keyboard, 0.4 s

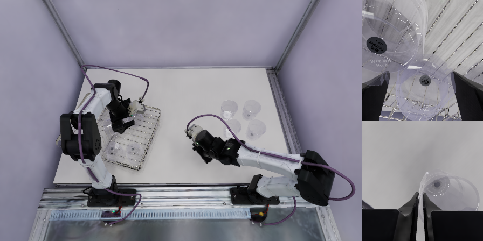R 87 878 349, -38 81 45, 71 -6 70, 7. L -294 879 503, 20 98 3, 26 -2 -97, 90. Camera 960, -1 86 51, 100 1 0

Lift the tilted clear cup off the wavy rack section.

R> x7 L> d1 r1 w2 x4
